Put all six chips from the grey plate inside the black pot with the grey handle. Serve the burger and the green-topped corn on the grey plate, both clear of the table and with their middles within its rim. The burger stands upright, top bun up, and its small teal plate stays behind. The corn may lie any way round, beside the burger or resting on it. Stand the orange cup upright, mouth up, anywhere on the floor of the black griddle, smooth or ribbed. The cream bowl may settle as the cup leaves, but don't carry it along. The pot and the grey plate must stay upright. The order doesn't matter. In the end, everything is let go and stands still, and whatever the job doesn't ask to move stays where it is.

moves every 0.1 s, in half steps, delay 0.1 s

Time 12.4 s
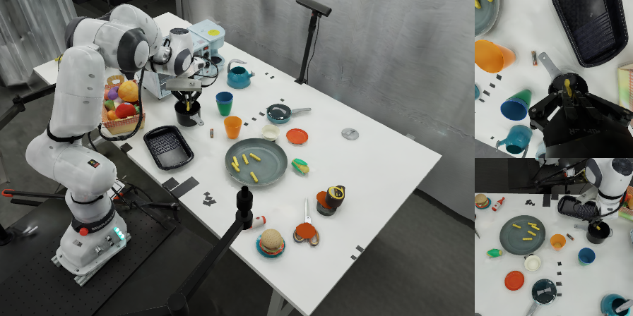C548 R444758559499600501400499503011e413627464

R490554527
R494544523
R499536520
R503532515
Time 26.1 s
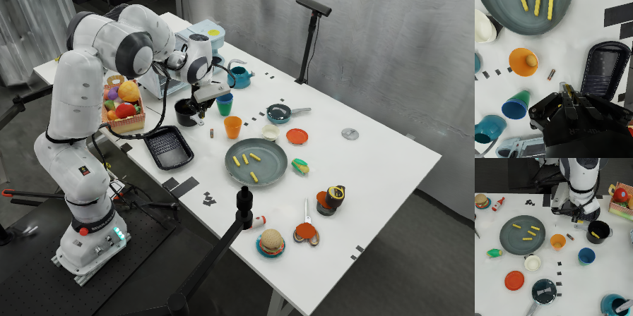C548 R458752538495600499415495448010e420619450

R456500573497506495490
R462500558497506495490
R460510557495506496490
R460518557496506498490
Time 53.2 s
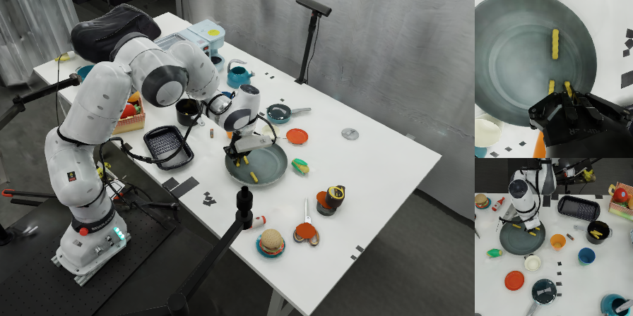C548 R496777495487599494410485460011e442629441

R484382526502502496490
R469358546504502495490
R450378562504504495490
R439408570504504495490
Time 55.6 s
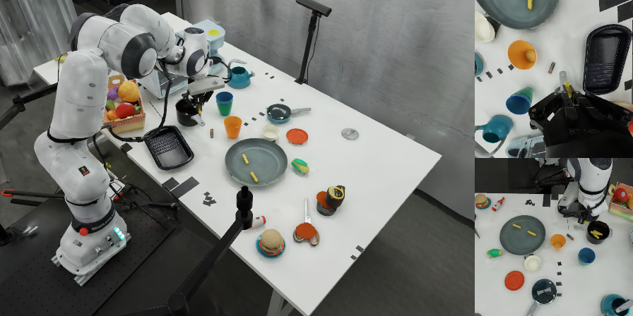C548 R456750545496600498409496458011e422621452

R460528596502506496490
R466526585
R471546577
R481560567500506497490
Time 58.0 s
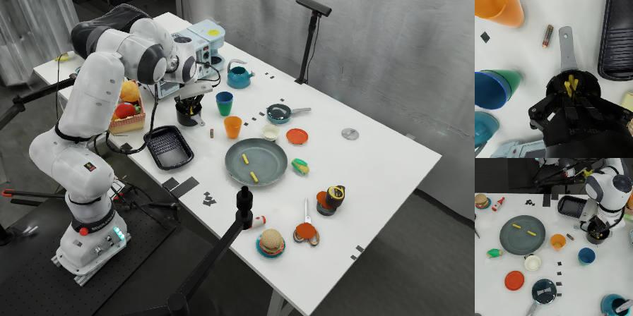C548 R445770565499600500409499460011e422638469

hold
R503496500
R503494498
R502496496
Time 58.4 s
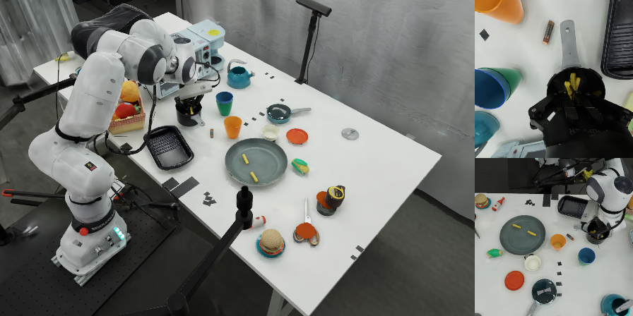C548 R445771566500600500408500460011e422640470

R500496493
R498498494
R498498494
R498498494
R498498494
R498498494
R498498494498500501514
R498498494498500501511
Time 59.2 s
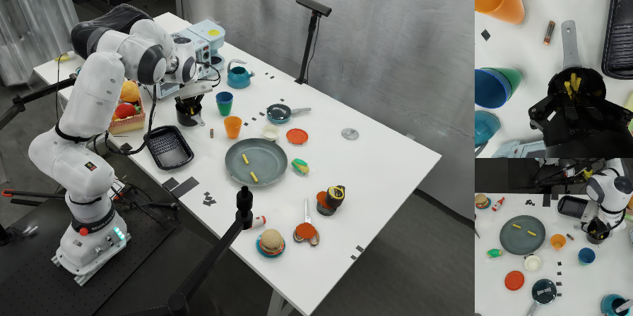C548 R445771566500600500408500460011e422640470

R498498494498500501511
R498498494
R498496494
R499496496
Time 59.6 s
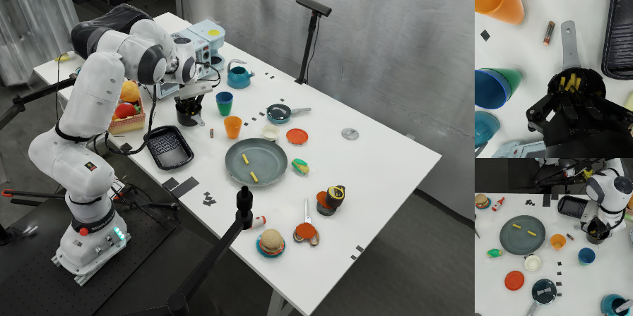C548 R445771565500600500408500460022e422640470

R498496497
R498496497
R497496500
hold
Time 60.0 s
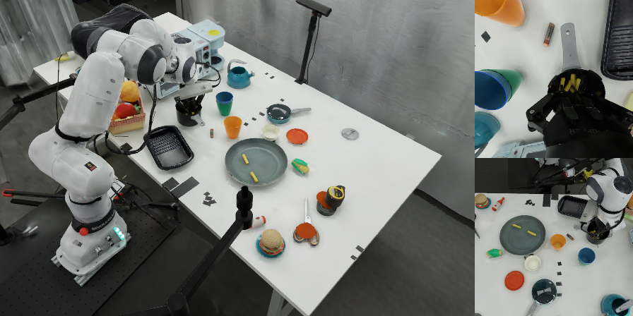C548 R446770565500600499408500460022e422639469

hold
R502462496
R508426490
R524414468501500502512
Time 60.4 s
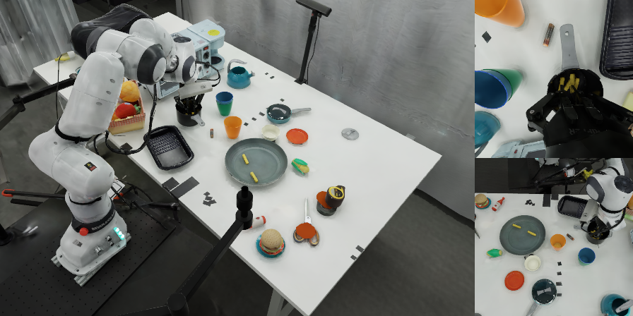C548 R445769565500600499408500460022e422638468

R537418448501500502512
R544432430501498502510
R534458440
R534478437
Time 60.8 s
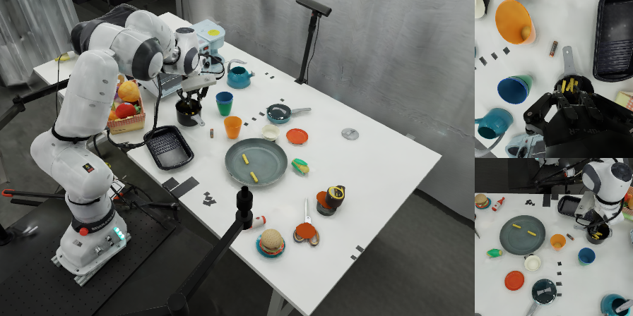C548 R452757559501600499408501462034e422630462

R536492436
R542498431502496503500
R537498448505496504500
R541498447507496503500
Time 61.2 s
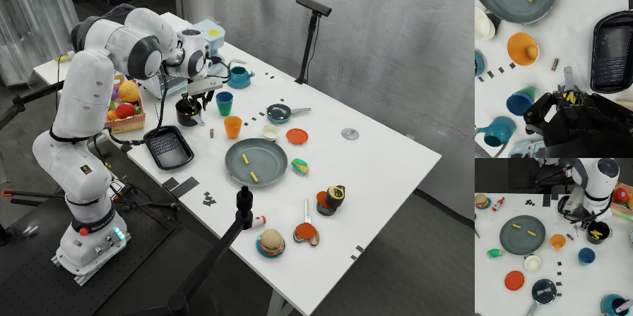C548 R458755548501600497408500462034e423625456

R543496446507496503500
R549496441508496501500
R541496454508496501500
R544496452508496501500
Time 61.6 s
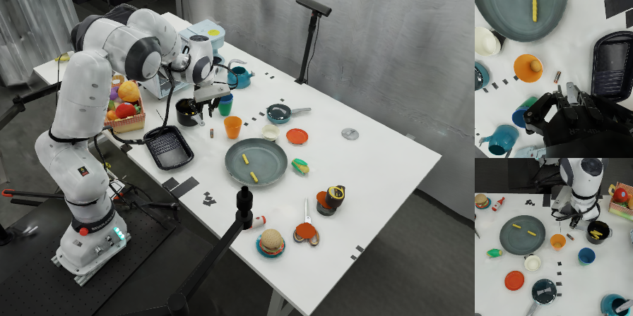C548 R466755537500600497408499462034e425622451

R547496448508496501500
R553496443508496501500
R547496455507496500500
R550496453507496500500
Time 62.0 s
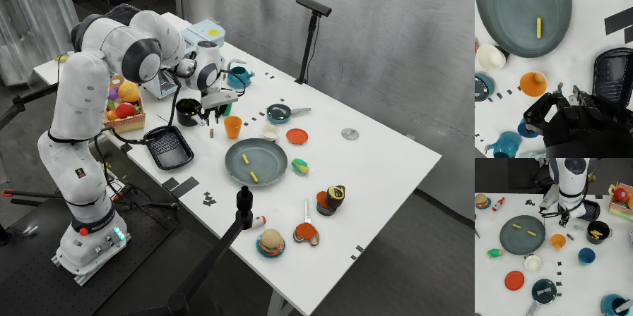C548 R473755527499600497408498462034e426620446

R550496450507496500500
R558496443509496499500
R550496456509498499500
R553496453509498499500
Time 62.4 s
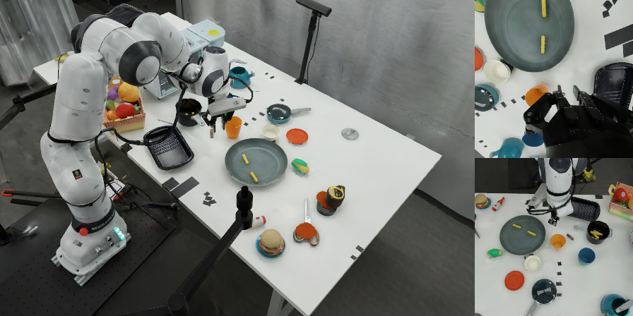C548 R480755517499600497408498462034e427618442

R555494449508496497500
R560494443508496497500
R552496456508496497500
R554496452508496497500
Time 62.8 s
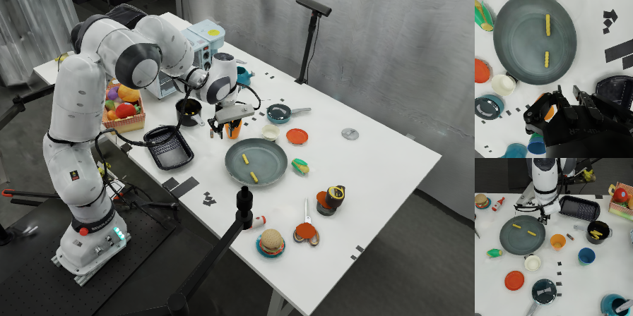C548 R486755509499600497408498462034e428617439

R556496451508496497500
R563496444506496498500
R555496457506496498500
R558498454508496497500
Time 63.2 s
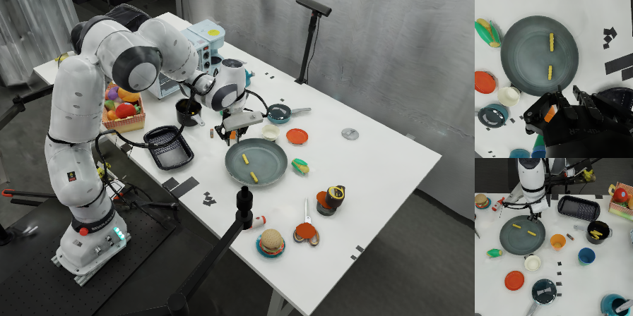C548 R494755498499600497408498462034e430616435

R559502452509496499500
R566506444508496497500
R557504455508498497500
R558516457508498497500
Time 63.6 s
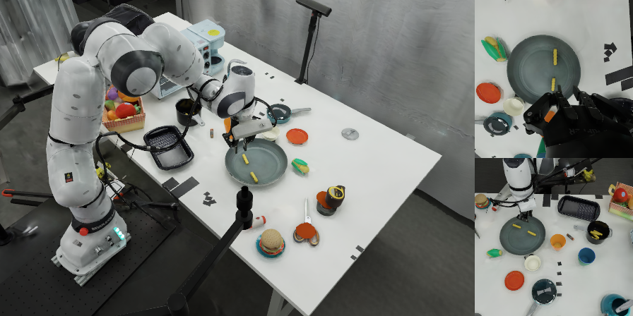C548 R501756488498600497408497462034e432616432

R558526457508496497500
R564538453508496497500
R556538465508496497500
R550558477508496497500
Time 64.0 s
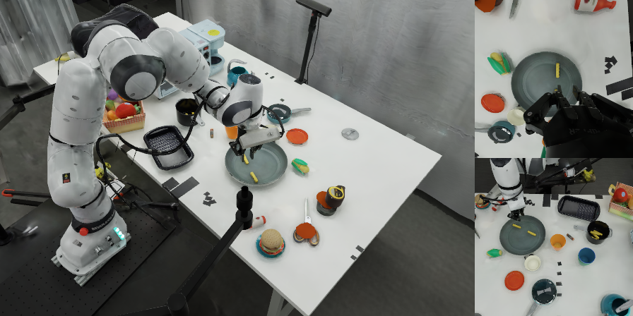C548 R507758479498600497408497462034e434617429

R543570492508496497500
R539576500506496498500
R537572504505496497500
R537564508505496497500
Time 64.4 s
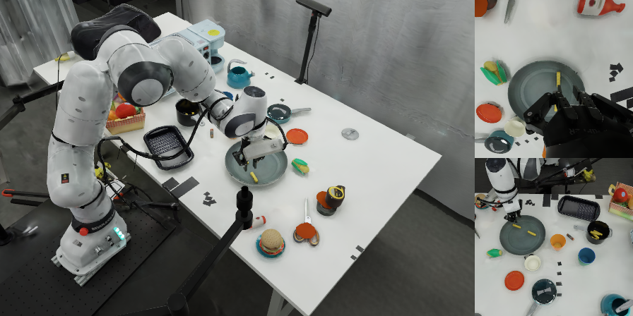C548 R508765476498600498407497462034e438620429

R538554512504494495500
R538546515504494495500
R538540515503494493500
R536538514503494493500
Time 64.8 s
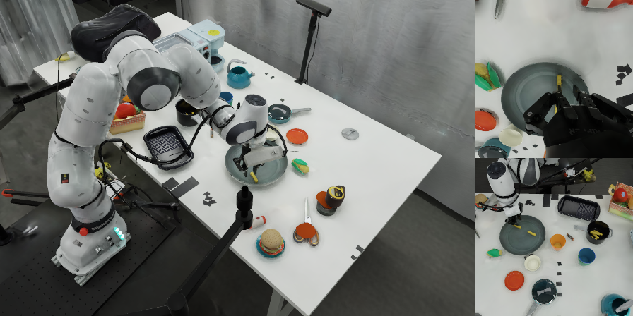C548 R509772475497600499407496463034e442624430

R534536513503494493500
R534532513503496493500
R528528512503496493500
R526526509503496493500
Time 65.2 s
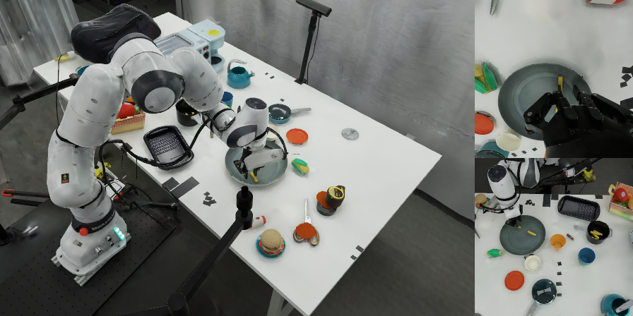C548 R509775475497600499407496462034e444626431

R524522510503496493500
R527518510503496493500
R524518510503496493500
R524518510503496493500
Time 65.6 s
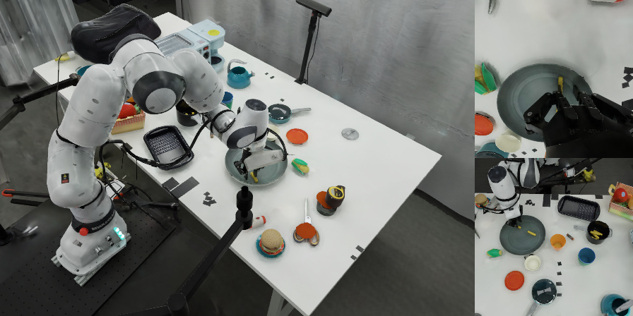C548 R509775475497600499407497462034e444626431

R524518510503496493500
R524516510501496494500
R520516508501496494500
R516514506
